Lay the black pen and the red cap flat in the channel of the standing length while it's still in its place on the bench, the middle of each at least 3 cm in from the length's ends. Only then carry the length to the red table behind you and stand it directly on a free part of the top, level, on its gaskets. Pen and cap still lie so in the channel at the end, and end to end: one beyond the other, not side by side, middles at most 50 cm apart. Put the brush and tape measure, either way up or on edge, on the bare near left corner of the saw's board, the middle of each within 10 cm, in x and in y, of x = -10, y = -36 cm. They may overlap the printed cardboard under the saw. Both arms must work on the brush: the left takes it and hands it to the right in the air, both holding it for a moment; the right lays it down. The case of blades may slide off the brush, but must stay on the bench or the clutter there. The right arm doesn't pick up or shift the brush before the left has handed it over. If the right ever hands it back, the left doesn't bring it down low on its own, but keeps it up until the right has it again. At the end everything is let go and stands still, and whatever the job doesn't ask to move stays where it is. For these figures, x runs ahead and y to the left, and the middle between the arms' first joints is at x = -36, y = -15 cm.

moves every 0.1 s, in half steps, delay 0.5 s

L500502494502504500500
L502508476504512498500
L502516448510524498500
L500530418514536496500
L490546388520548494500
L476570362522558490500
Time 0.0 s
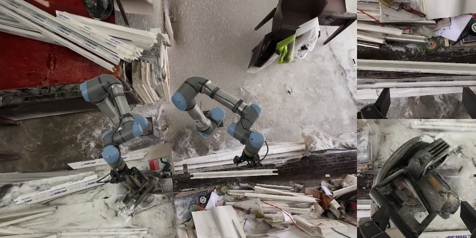C579 R421802210507586449401500486088 L605808232506589454401501489088

L452592340526566488500
L426618328526572488500
L396642326526574488500
L370662334526574486500
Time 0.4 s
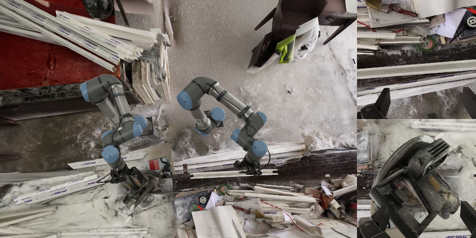C579 R421802210507586449401500486088 L605812222501591460400503505088

L346676350524572484500
L334678374522570484500
L336672404518562488500
L354652432516552490500
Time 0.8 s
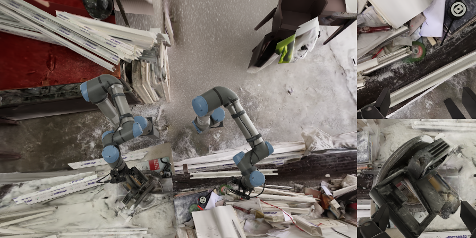C579 R421802210507586449401500486088 L595829194494597476411506546088

L384622456512540492500
L426578476506526494500
L466536490502512496500
L490510496
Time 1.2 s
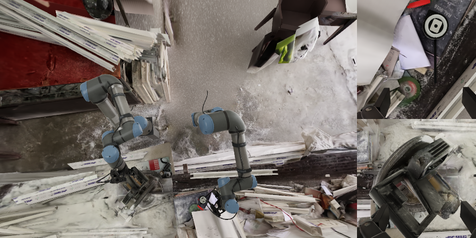C579 R421802210507586449401500486088 L568860168496600493440503580088

hold
hold
hold
hold
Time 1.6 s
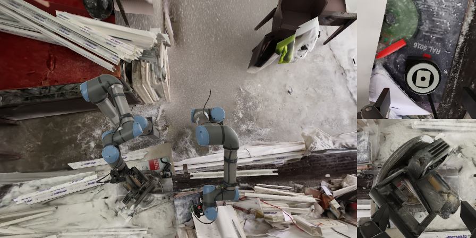C579 R421802210507586449401500486088 L549879161500600500460500592088

L500512498500500500482
L500524498500500500482
L500534496500500500484
L500530498
L500530498
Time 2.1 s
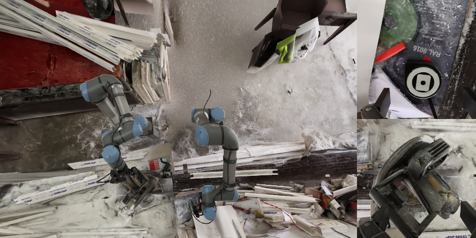C579 R421802210507586449401500486088 L549880160500600500461500592088

L498530500
L498534500
L498522502
L500512502500500500460
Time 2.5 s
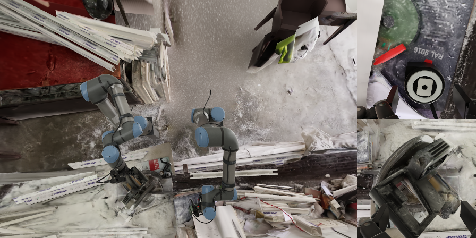C579 R421802210507586449401500486088 L549884160500600500461500592070

L500502500500500500460
L500500500500500500460
L500500500500500500460
L500500500500500500460
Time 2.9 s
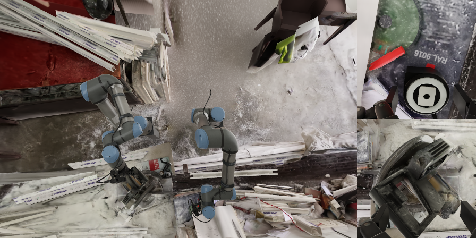C579 R421802210507586449401500486088 L548889160500600500461500592070

L500500500500500500460
hold
hold
hold
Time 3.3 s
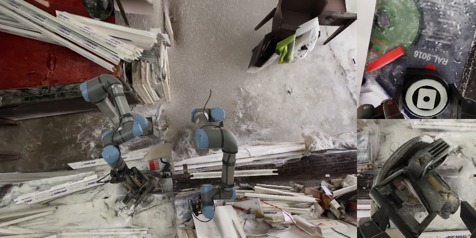C579 R421802210507586449401500486088 L548890160500600500461500592058

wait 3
L494476520500502500490
L488452540500504500490
L482426572500512500490
L480420588500518500490
L480418600500522500490
L480418600498522500490
L480418600498520500490
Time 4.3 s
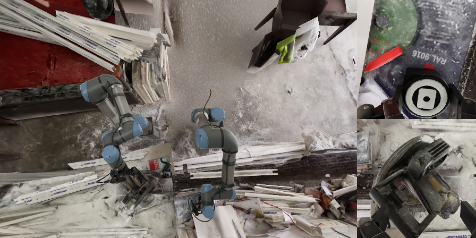C579 R421802210507586449401500486088 L548888162500600500461500592058

L478418602498520500490
L478418602500520500490
L480420602500522500490
L480420602500522500490
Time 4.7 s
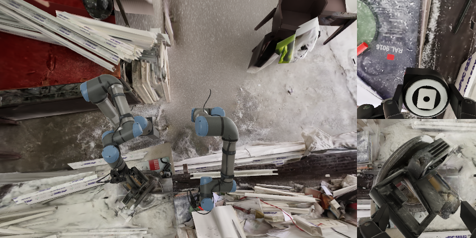C579 R421802210507586449401500486088 L544875177501600501471499596058

L480420602500522500490
L478418602500522500490
L480420602500522500490
L480420600498520500490
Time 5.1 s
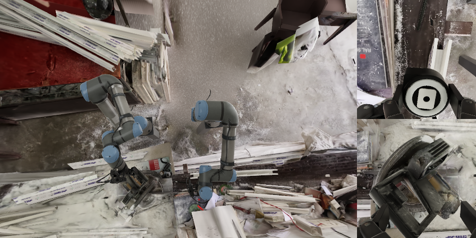C579 R421802210507586449401500486088 L541861195501600500484500599058

L480422600498520500490
L482432586498518500490
L486444572500516500490
L494466538500508500490
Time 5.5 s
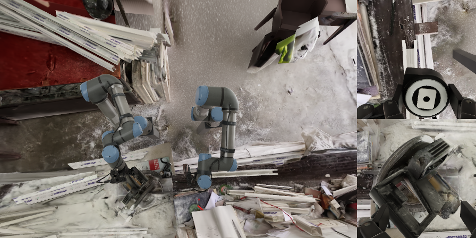C579 R421802210507586449401500486088 L537847214501600501497499600058

L498484516
hold
hold
hold
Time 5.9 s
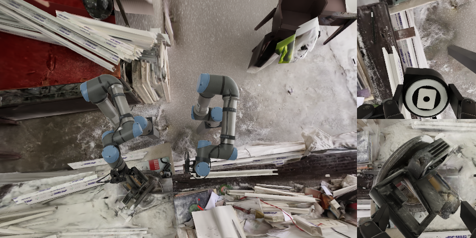C579 R421802210507586449401500486088 L533834231501600500509500600058

L492506494
L470526480
L434558462500498500490
L394594450500496500490
L358628452500494500490
L328658466500494500490
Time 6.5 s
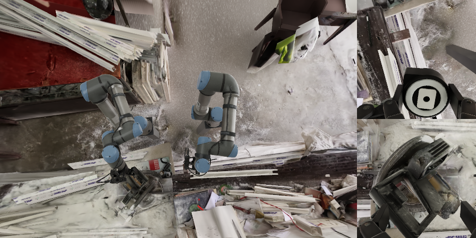C579 R421802210507586449401500486088 L533831234501600500512500599058

L306682490502492500490
L294702522502492500490
L294712556502492500490
L308716590500494500490
